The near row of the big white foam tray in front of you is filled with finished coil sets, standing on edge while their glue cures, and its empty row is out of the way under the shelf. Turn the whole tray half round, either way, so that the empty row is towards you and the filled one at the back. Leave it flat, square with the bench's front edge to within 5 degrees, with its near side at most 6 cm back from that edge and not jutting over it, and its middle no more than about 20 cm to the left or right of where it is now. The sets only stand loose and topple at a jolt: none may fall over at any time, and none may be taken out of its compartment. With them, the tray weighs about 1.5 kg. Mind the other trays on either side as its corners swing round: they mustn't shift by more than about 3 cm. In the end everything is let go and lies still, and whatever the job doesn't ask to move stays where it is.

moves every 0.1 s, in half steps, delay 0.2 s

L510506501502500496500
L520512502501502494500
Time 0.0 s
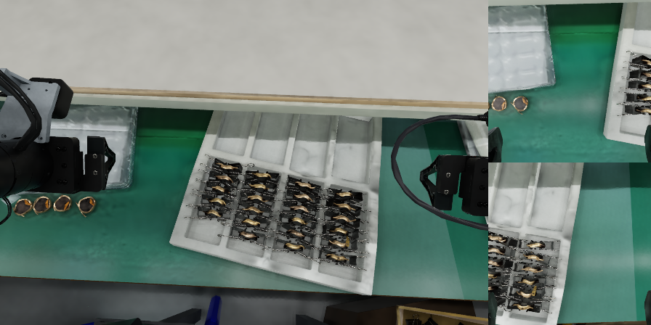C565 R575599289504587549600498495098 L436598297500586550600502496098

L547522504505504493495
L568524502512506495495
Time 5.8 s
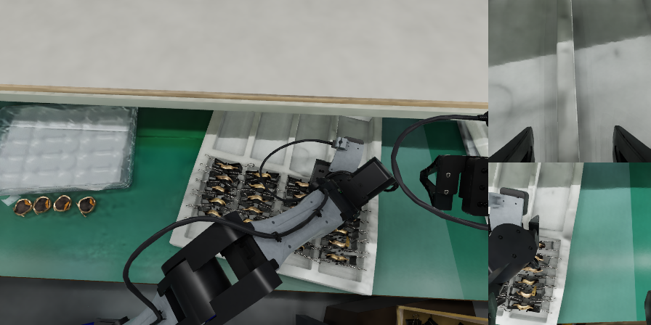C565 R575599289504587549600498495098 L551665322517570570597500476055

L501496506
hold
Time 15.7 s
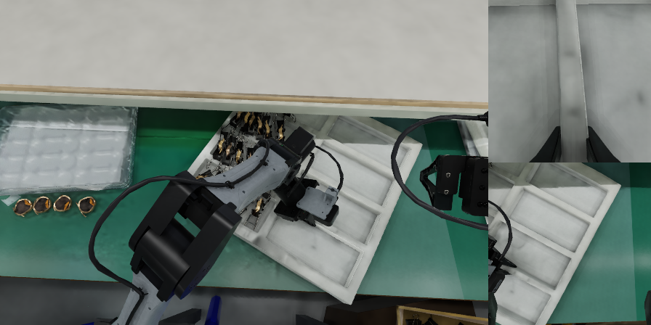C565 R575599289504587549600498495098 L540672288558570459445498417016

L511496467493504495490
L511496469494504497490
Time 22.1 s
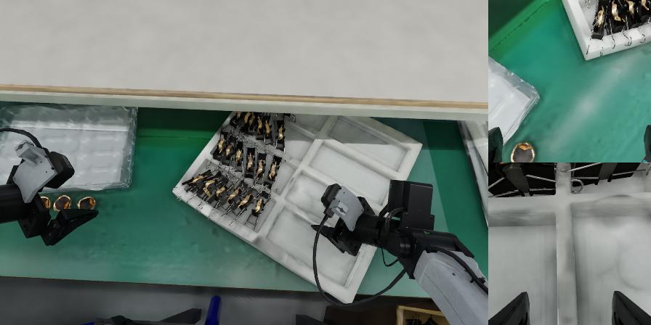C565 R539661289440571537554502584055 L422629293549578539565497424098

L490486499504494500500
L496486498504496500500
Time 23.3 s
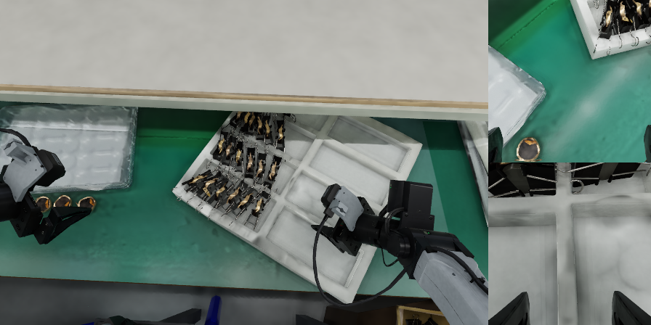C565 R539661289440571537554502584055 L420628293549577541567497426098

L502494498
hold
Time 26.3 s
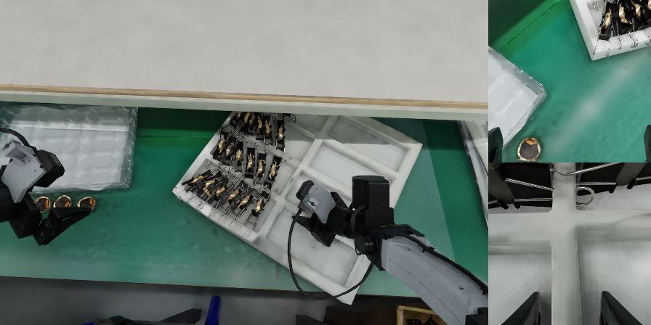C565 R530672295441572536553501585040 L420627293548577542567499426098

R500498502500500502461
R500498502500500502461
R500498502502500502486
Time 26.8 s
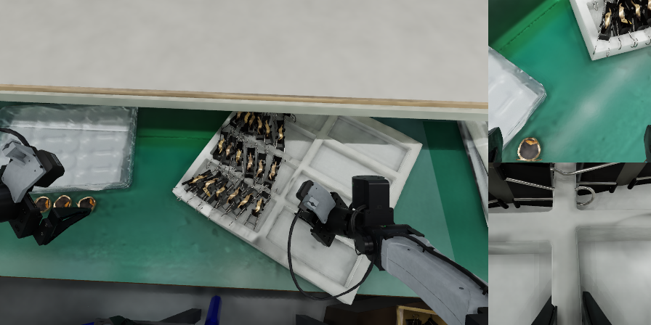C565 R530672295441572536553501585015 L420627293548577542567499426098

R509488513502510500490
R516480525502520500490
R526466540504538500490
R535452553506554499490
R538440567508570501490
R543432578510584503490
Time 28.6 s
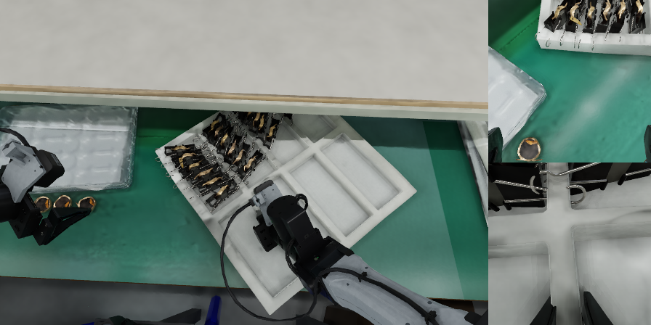C565 R505670295465574558585499552016 L420627293548577542567499426098

R534410607540612518490
R534408607542612518490
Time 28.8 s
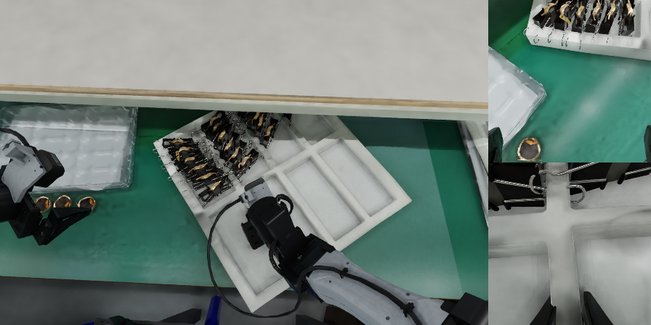C565 R500670297470574560589500545016 L420627293548577542567499426098

R536406607544612518490
R538406607546610518490
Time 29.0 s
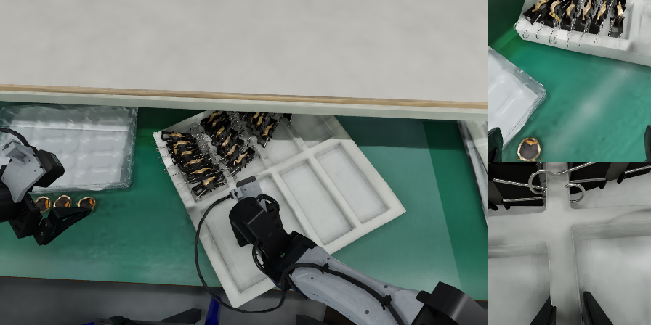C565 R495670298475574562593500538016 L420627293548577542567499426098

R538404605548608518490
R538404605550606518490
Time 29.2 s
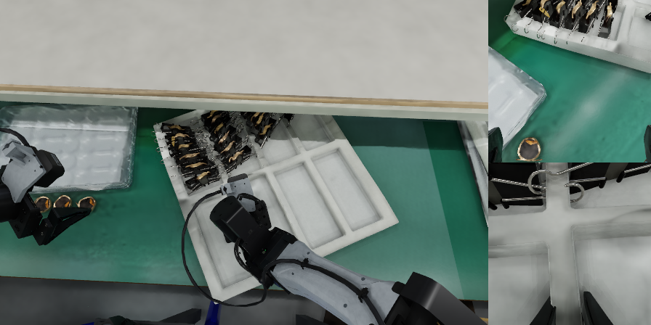C565 R491670300481575564596499529017 L420627293548577542567499426098

R536402605550604520490
R536402603552602519490
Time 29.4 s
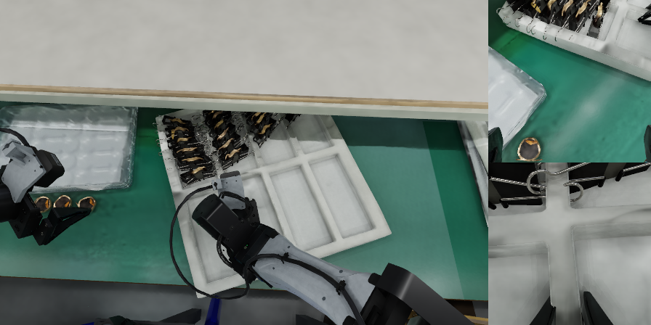C565 R487670301487575565598499521017 L420627293548577542567499426098

R535402601554598517490
R537402599556594517490
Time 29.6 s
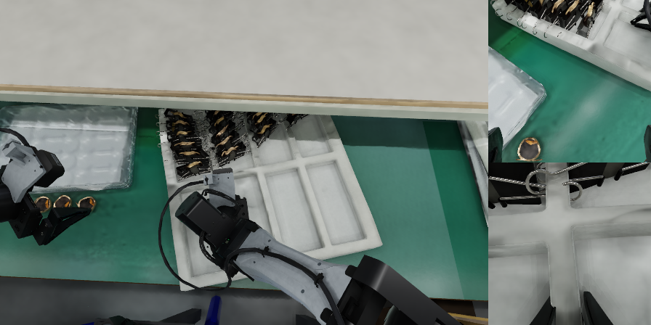C565 R483670303493575565599499512017 L420627293548577542567499426098

R543402596556588517490
R549402592556582515490
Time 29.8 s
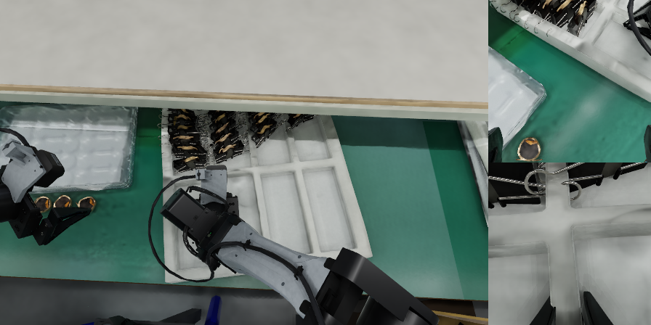C565 R479670305499575566600499503017 L420627293548577542567499426098

R554400587556576515490
R560400583555570513490
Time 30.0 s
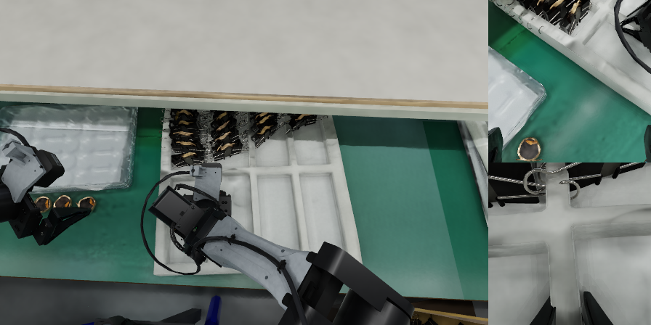C565 R477670306504575566600499495016 L420627293548577542567499426098

R555418571549554510490
R546436562541540506490
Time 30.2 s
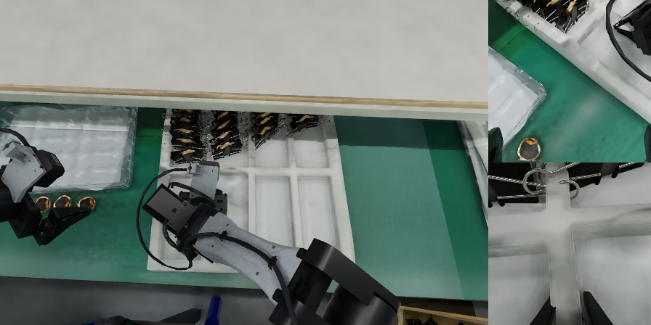C565 R476670307505575566600499493016 L420627293548577542567499426098

R537458549532526503490
R525480536522512498490
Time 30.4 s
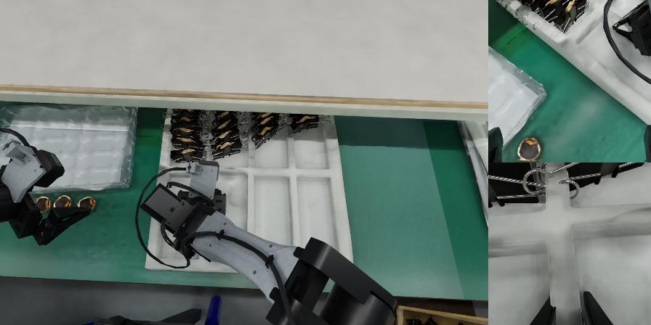C565 R476671307505575566600500492016 L420627293548577542567499426098

R520492526516504497490
R514504517509496493490
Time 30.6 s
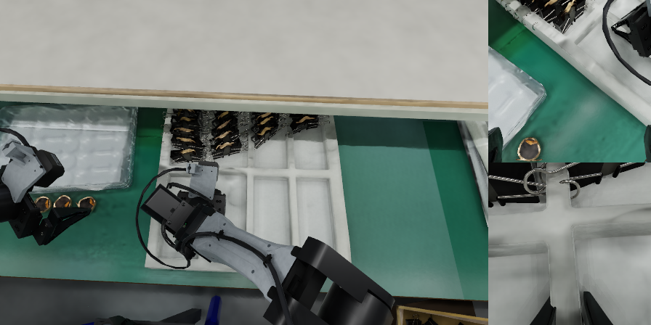C565 R476672307504574567600501493016 L420627293548577542567499426098

R516500519508498495490
R516500519506502497490
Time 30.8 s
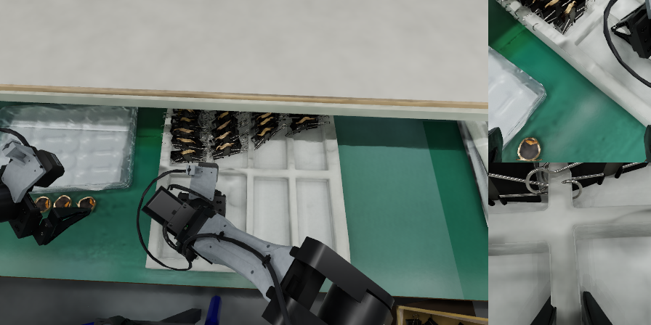C565 R476672307504573568600499496016 L420627293548577542567499426098

R516500519504504500490
R516500519504504500490
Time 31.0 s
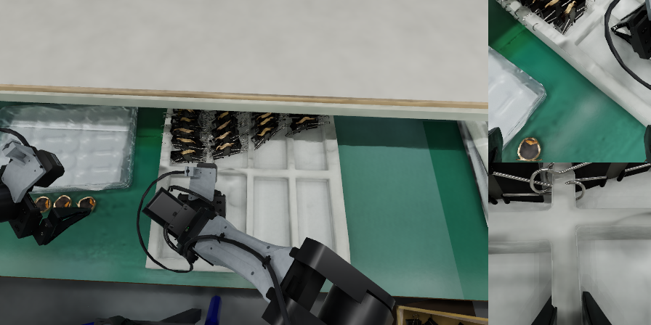C565 R476672307504573568600498497015 L420627293548577542567499426098

R516500519504504500490
R516500519504504500490
R516500519504504500490
R516500519504504500490
R513486515510504499514
R511470513518504498506
R511466513516504499527
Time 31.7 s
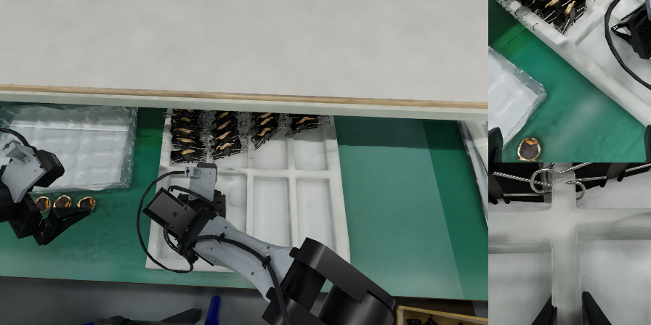C565 R475672307503573569600498497017 L420627293548577542567499426098

R519468508511504493521
R517460509510504495522
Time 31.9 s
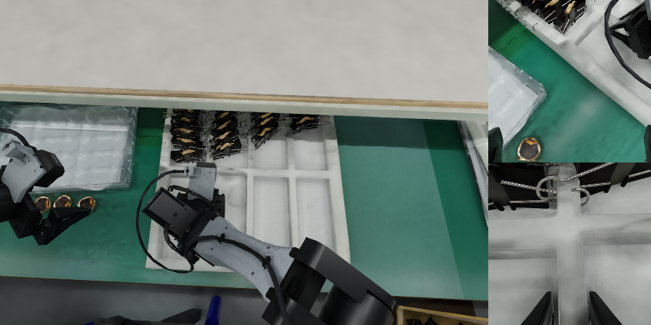C565 R475672308503571571600500496033 L420627293548577542567499426098

R517454507506504495511
R518424498502504498522
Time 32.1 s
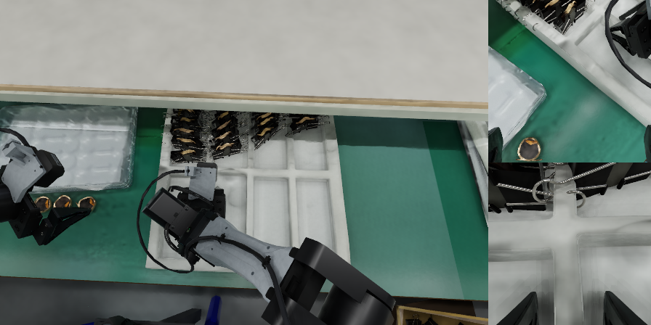C565 R476672308504571571600499496050 L420627293548577542567499426098

R516390495500502502517
R515362485495504511531
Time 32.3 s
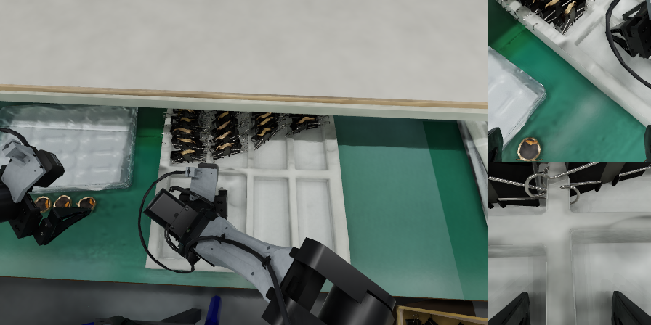C565 R478672307507573568600494496064 L420627293548577542567499426098

R512344477491504517524
R512358473490504521514
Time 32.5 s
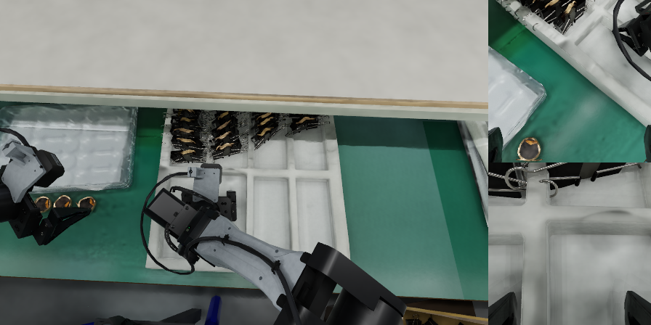C565 R481665304510576565599489496084 L420627293548577542567499426098

R511382471490504521500
R508418479491504517500
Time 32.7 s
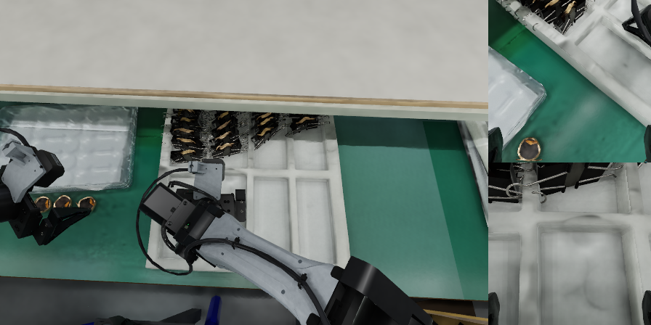C565 R483655301509579561600491496096 L420627293548577542567499426098

R505440488493504513500
R500454498499504512500
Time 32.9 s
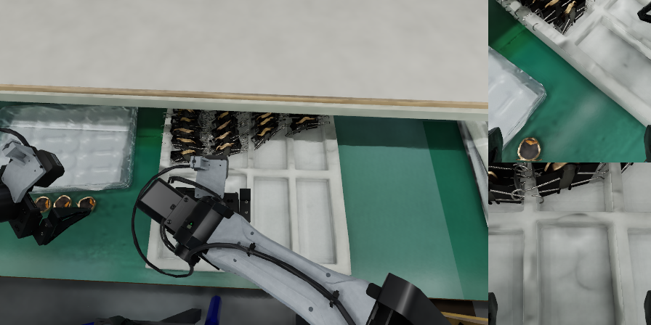C565 R485650298508582557600493496097 L420627293548577542567499426098

R498458504503502512500
R499458508507502509500
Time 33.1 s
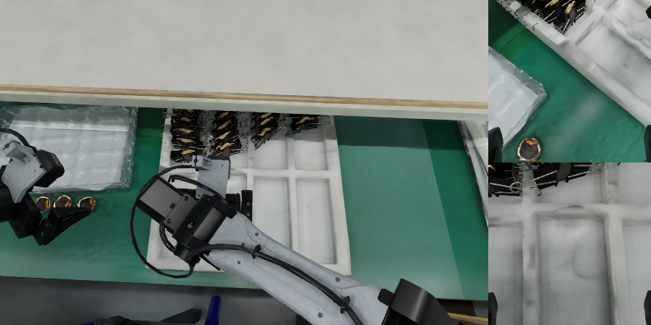C565 R485649296508584554600494495097 L420627293548577542567499426098

R499458508507502509500
R501456510509502509500
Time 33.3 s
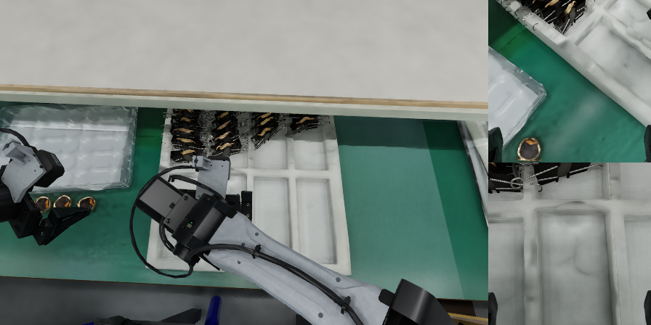C565 R484649296507584553600494496097 L420627293548577542567499426098

R501456510509502507500
R499462508509502507500
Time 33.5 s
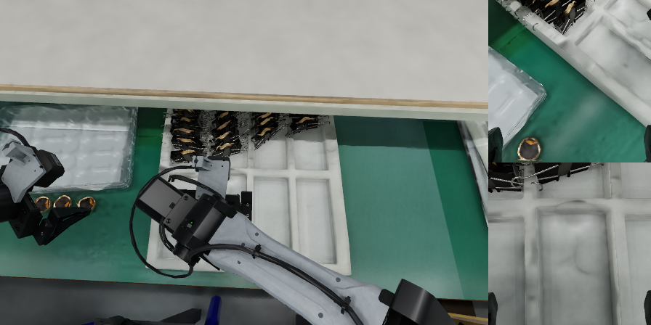C565 R484648296506584554600496495097 L420627293548577542567499426098

R501476508506502503500
R505492506
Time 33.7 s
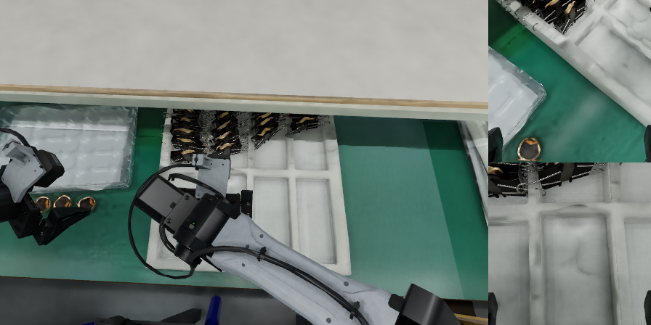C565 R484645296504583555600498495097 L420627293548577542567499426098

R502498504
R502500504
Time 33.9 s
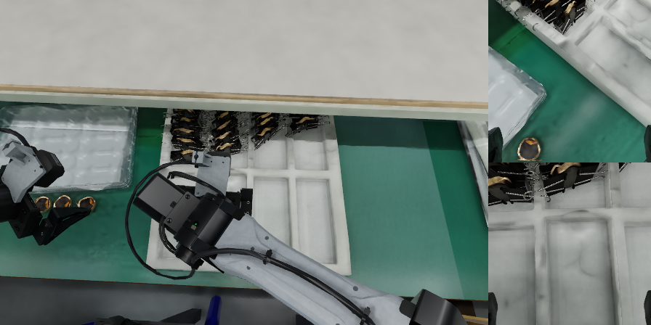C565 R484644296503583556600499495097 L420627293548577542567499426098

hold
hold
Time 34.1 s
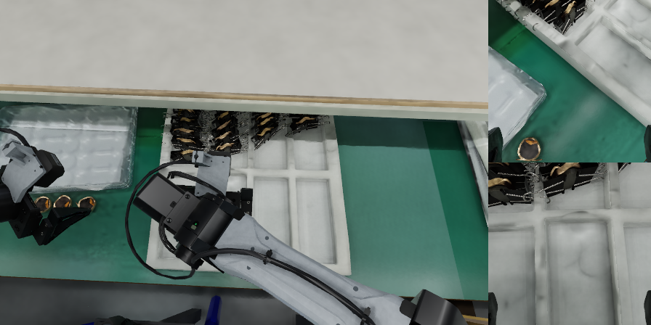C565 R484644297504583556600499495097 L420627293548577542567499426098

hold
hold
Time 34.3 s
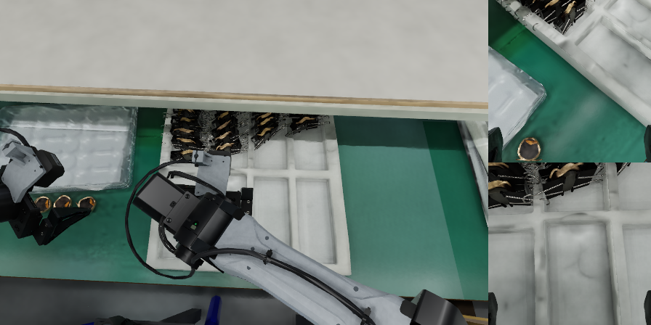C565 R484644297504582557600499495097 L420627293548577542567499426098

hold
hold
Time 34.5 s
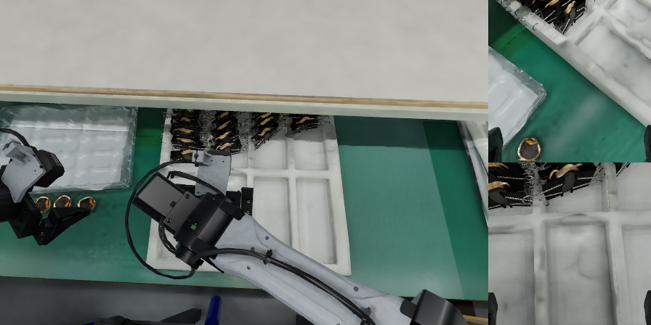C565 R484644297504582557600499495097 L420627293548577542567499426098

hold
hold
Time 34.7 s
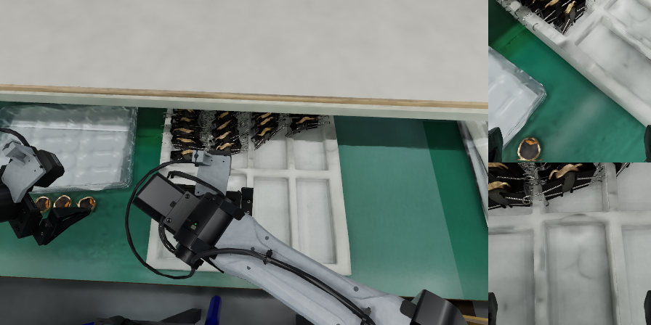C565 R484644297504582557600499495097 L420627293548577542567499426098

hold
hold
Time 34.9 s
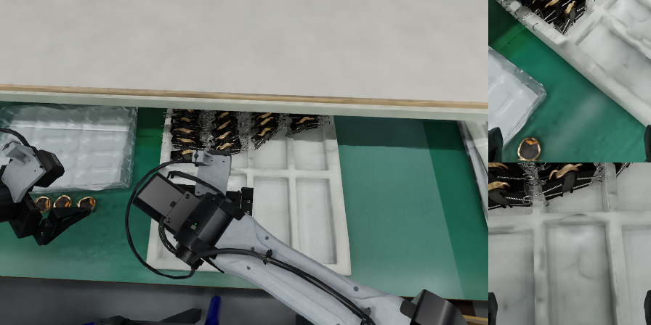C565 R484644297504582557600499495097 L420627293548577542567499426098

hold
hold
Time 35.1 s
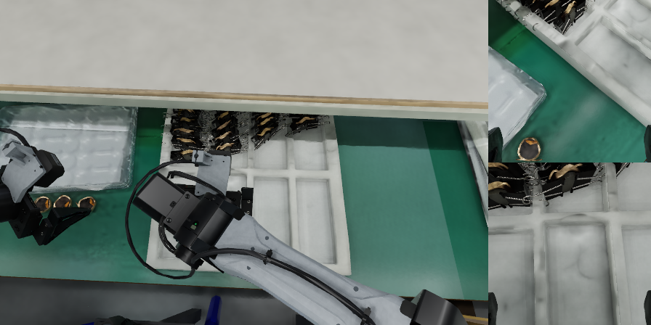C565 R484644297504582557600499495097 L420627293548577542567499426098

hold
hold
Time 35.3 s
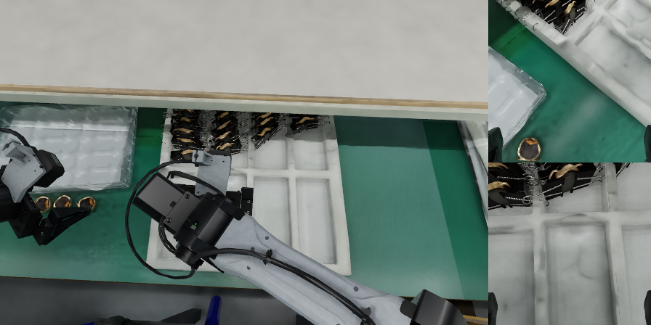C565 R484644297504582557600499495097 L420627293548577542567499426098

hold
hold
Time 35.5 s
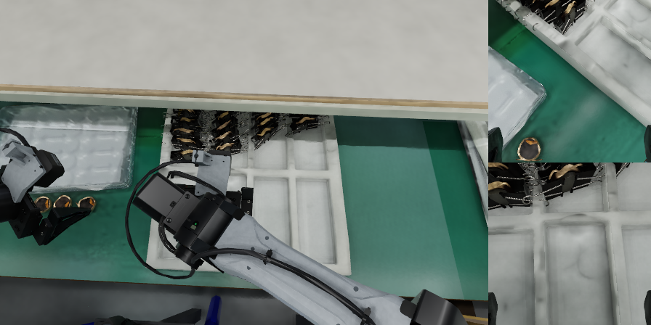C565 R484644297504582557600499495097 L420627293548577542567499426098

done
